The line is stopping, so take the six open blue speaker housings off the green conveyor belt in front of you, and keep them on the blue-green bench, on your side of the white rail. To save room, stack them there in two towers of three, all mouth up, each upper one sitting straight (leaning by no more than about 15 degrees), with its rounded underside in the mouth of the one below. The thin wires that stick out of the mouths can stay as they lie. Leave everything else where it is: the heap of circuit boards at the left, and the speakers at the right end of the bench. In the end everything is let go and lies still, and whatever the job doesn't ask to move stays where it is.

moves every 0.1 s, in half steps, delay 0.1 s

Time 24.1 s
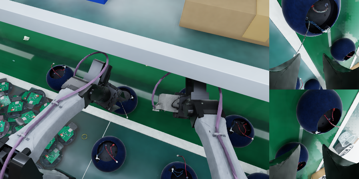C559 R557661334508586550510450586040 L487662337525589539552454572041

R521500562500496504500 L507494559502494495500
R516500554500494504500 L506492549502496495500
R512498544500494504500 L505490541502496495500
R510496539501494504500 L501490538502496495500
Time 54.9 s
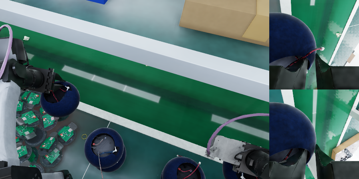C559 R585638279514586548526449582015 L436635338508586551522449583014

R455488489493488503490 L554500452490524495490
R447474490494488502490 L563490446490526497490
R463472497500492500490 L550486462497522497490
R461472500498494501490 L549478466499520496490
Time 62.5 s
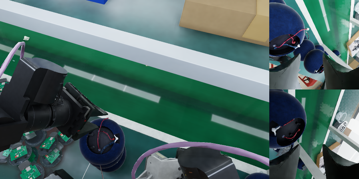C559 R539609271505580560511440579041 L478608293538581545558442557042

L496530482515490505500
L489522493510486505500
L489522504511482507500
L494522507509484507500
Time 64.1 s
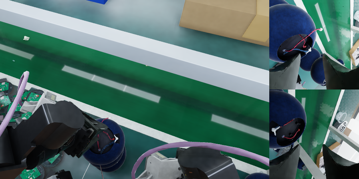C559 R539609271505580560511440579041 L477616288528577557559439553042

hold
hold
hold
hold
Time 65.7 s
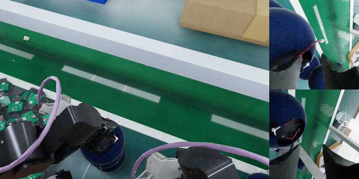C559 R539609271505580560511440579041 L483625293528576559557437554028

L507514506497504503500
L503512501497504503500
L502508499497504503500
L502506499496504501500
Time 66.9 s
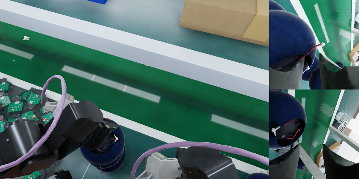C559 R539609271505580560511440579041 L484627293529577557558438553027

hold
L500500500500500500473
L500498500500500500473
L500500500501500502489
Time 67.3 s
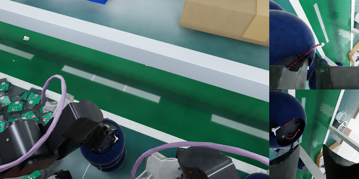C559 R539609271505580560511440579041 L484627294530577557558438553012

L497500499501500502489
L497498499501500502489
L497488499496500501490
L498474501494500500490
L501476502481500501490
L503478503473502497490
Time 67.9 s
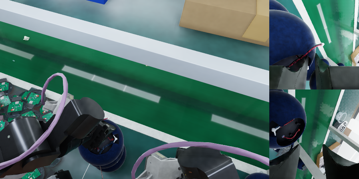C559 R539609271505580560511440579041 L483627294525582552560445558012

L510484503468502495490
L511484496467504493490
L515482494478506493490
L517478494490506491490
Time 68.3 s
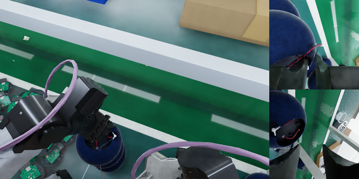C559 R539609271505580560511440579041 L483628295521591536560459568012

L512474493500506487490
L509474495502504489490
L505474496503502490490
L506474498505502490490
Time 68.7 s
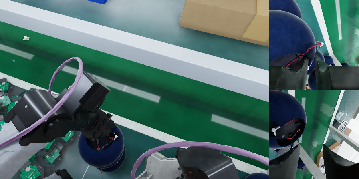C559 R539609271505580560511440579041 L484628295523591534561459568012

L504480499504500492490
L501488497
L501490497
L499492498
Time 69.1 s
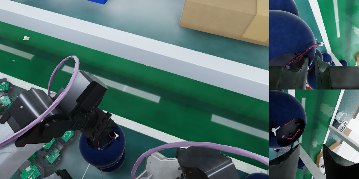C559 R539609271505580560511440579041 L484626295525590535560457567012

L500496500
hold
hold
hold
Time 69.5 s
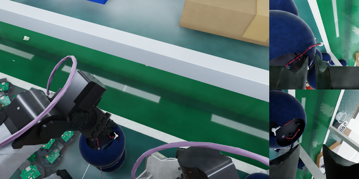C559 R539609271505580560511440579041 L484625295526590536560456567012

L500506500
L499512498
L499514498
L499524498
L502532499
L502532499
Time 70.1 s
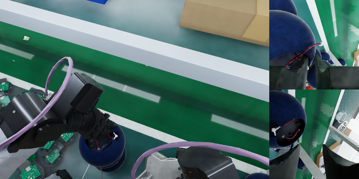C559 R539609271505580560511440579041 L484626294527589537559454566012

L502526499
L501520497
L501516497
L502516499
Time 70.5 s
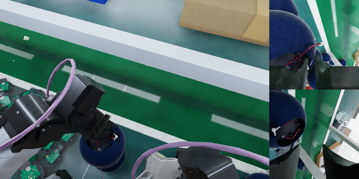C559 R539609271505580560511440579041 L484627294527589537559455566012

L502518499
L500514500
L500510500
L500508500
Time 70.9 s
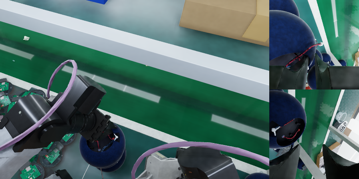C559 R539609271505580560511440579041 L484628294526589536559455567012

L500508500
L500508500
L500508500
L500506500
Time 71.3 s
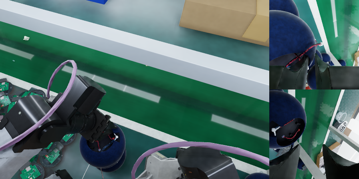C559 R539609271505580560511440579041 L484628294527589537559455567012

L499506498
L500506500
L500506500
L500506500
L500506500
L500506500
L500506500
L500504500
L499504498
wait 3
L500500500500500500514
L501498502500502500507
L501494504500502500522
L502482506504500499514
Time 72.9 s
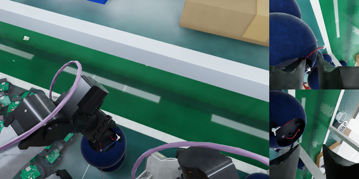C559 R539609271505580560511440579041 L484629294526590534559457568024

L498470501504500499516
L494460496504500499507
L487434488511500494506
L485408482520500486500
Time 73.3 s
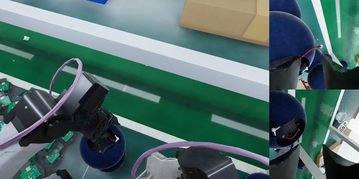C559 R539609271505580560511440579041 L483628293522593531561462570040

L485386484531500475500
L481382484538498471500
L481410488531496475500
L483436496523494483500
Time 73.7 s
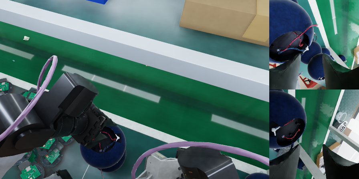C559 R539609271505580560511440579041 L482615289532586540558449563041

L488460502515494490500
L492466507512496491500
L492466507512496491500
L493466505512496491500
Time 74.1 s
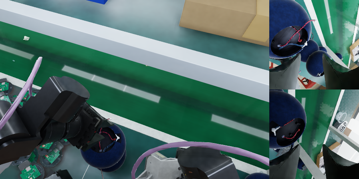C559 R539609271505580560511440579041 L481614289533585542557447562041

L495474504510498492500
L493484503507498495500
L496488501505498496500
L498490501
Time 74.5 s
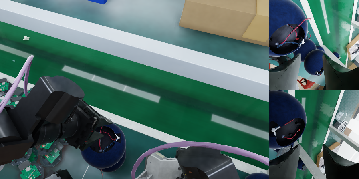C559 R539609271505580560511440579041 L481611289534582545555443561041

L499496503
hold
hold
hold
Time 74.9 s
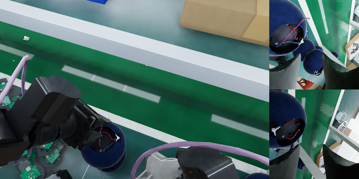C559 R539609271505580560511440579041 L480610289535582546555442561041

hold
hold
hold
hold
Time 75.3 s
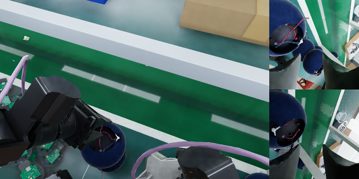C559 R539609271505580560511440579041 L480610289535581546555442560041

hold
hold
hold
hold
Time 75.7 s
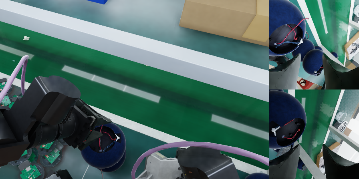C559 R539609271505580560511440579041 L480610289535581547554442561041

hold
hold
hold
hold
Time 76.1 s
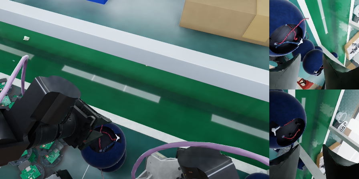C559 R539609271505580560511440579041 L480610289535581547554442561041

done
